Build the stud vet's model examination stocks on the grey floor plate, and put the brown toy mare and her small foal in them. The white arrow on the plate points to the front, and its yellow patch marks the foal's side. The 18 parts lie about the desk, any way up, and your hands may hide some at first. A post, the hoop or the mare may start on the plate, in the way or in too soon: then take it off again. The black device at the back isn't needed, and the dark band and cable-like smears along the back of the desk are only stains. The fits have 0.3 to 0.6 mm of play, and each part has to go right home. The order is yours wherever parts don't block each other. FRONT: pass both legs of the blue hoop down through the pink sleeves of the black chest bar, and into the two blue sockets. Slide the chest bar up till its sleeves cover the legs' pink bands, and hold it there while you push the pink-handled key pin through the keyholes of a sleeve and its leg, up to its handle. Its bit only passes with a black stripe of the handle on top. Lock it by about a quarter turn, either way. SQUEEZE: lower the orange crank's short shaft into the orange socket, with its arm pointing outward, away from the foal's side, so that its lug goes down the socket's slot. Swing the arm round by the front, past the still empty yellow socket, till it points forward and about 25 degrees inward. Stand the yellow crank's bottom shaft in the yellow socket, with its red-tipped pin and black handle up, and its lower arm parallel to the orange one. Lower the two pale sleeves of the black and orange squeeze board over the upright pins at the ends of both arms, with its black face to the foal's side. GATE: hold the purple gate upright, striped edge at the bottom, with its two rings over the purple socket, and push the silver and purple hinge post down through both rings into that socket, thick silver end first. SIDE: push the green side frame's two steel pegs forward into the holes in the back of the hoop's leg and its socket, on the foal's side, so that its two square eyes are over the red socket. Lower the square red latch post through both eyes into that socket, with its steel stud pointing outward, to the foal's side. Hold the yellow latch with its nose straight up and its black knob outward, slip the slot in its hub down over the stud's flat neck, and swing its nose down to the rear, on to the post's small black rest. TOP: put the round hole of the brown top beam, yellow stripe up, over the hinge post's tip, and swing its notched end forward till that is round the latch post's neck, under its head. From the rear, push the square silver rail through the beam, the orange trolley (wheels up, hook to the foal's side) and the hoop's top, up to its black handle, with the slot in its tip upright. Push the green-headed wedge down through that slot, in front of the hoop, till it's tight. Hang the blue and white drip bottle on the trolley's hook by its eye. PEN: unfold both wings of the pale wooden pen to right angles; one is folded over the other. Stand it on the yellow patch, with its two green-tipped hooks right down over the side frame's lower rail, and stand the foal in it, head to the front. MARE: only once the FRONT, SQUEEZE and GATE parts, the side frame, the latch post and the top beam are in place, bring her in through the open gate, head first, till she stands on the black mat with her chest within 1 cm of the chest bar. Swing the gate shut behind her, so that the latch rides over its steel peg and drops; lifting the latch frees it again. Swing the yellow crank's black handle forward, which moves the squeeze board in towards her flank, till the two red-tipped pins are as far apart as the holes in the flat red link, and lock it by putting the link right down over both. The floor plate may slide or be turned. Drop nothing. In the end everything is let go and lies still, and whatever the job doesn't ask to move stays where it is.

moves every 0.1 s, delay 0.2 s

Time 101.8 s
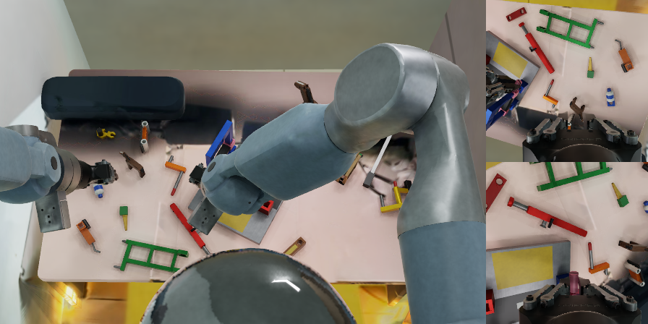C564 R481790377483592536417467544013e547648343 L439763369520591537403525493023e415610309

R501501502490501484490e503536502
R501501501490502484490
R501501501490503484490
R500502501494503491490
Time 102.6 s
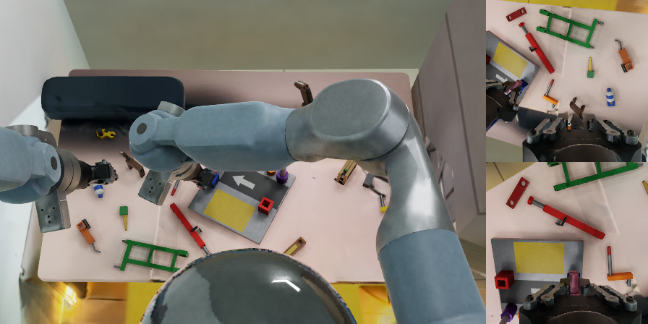C564 R481790377516597519412505547014e542668341 L439763369520591537403525493023e415610310

R501501501
hold
hold
R501501500
R501501500
R501501500
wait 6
R501501500500500500514 L504505504501508502500
R501501500500500500512 L507509507501516503500
R499486498500499499510 L508511510501519503500e502513509
R496471495501498499500e508491502 L506511511502519504500e499515508
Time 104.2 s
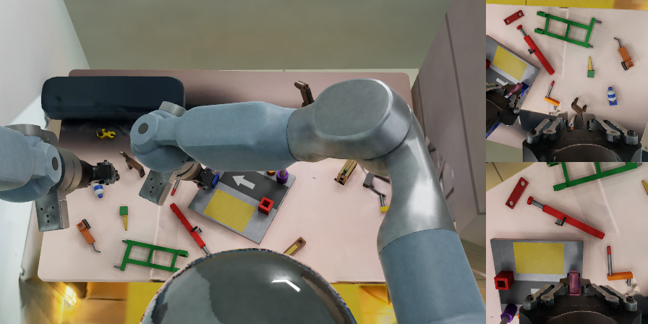C564 R481790377516597519412505547022e543667342 L441765370523591535403523505023e416612311

R494472498506492497500e505491502 L509510512502519503500
R494484498509487495500 L511510511501519503500
R496490496510484493500 L509510512501519503500
R498491497510484492500 L507511511502519503500e500516508
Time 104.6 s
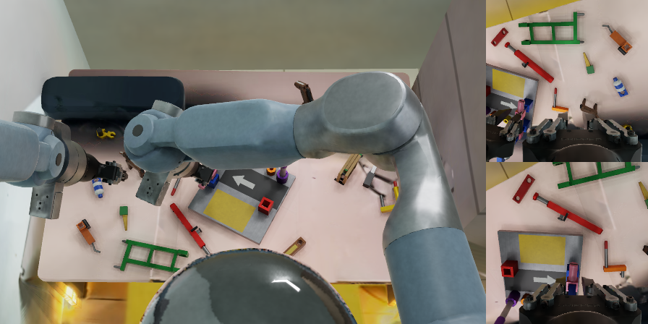C564 R480781376518594528408505539024e544665342 L444769373527592529407518532023e418617315

R499491498511484493500e498502500 L506511511502519504500e498517507
R498492496510484493500 L510510512501518503500
R499493495509484493500 L511510513501519503500
R498493497510485493500 L510510512502519503500
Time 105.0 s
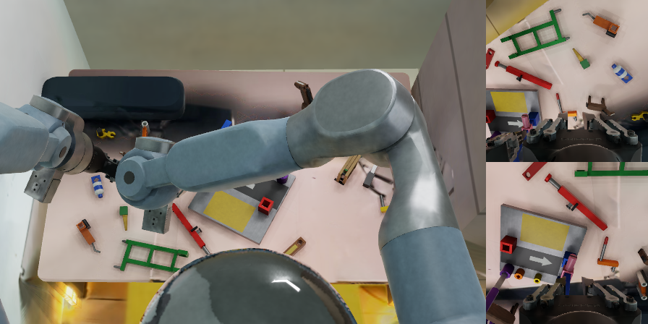C564 R480777377518586548402510519024e542663342 L447774377530593522419512557023e420623319

R498492496510485493500e500507499 L508511512502519503500e502518507
R498493494510484493500 L508511511501519503500e499519507
R500493495510484492500 L511510512502518502500
R500493497510485492500 L511510512502519503500
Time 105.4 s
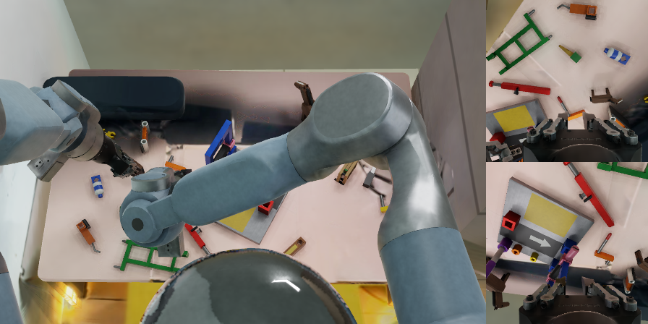C564 R479774377512576564401517499024e542665342 L450778380530594514438508578023e425629323

R498493497510485493500 L510511511501519503500
R499493496510485493500 L508511512502519504500e504521506
R499493496510485492500 L507511511502519504500e501521505
R499493497510485492500 L512509511501518502500
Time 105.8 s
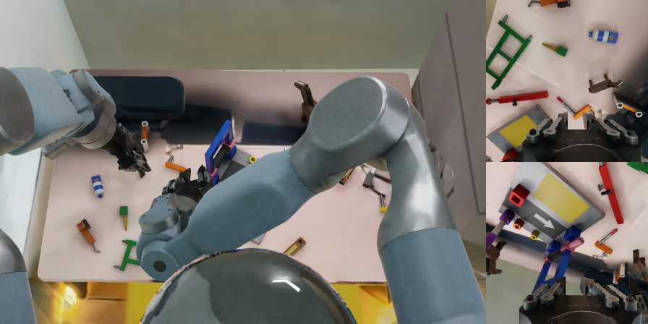C564 R478770377502562579407529480024e542666342 L453783384528596507465503594023e429637326

R499494497510485492500 L512510512501519502500
R499493497510484492500e506504500 L510510512502519503500
R499493497510484493500e508505500 L507511511502519504500e506523504
R502494498510486493500 L508511511501519504500e504525503
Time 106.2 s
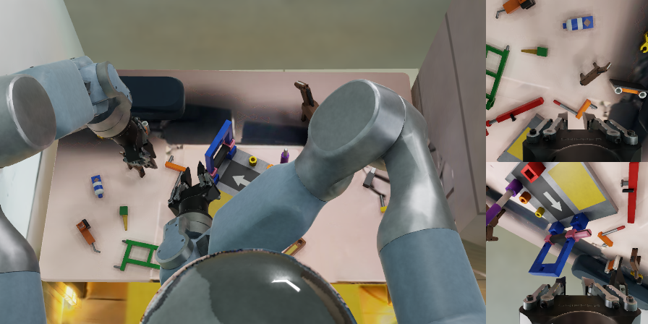C564 R477766377490550586415541466024e542666342 L457786388526597501488502599023e432644328

R502493498510486492500 L513510512501518501500
R499491499511485492500e511503500 L512510512502519502500
R499490500511485493500e518507500 L510511511502519503500
R504495499510486493500 L508511510502519504500e512527501
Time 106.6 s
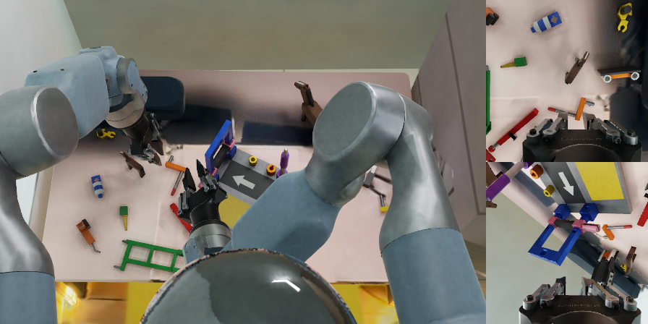C564 R476762377472536589430556456024e545667342 L461791392520598496520500598023e437654330

R501493499511485493500 L504507507501511502500e501519500
R500491500511485492500e515500500 L507502504
R499490500511486492500e521502500 L501500502
R502493500510487493500
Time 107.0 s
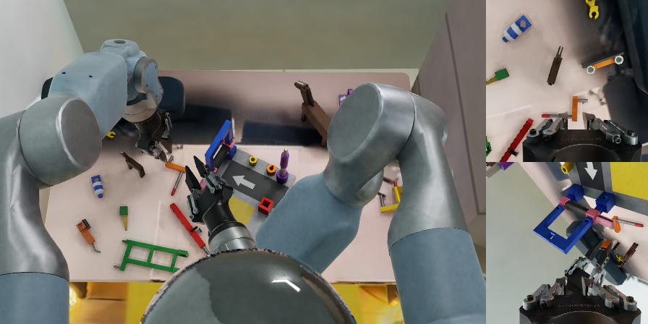C564 R475759376457526587444568452024e549667342 L462793394517598494533500594023e439659330

R500493499511485493500 Le490505499
R501491502512485493500e518495500 Le488506498
R500492502510487494500e524498499 L505500499
R503494504509490495500 L504501499
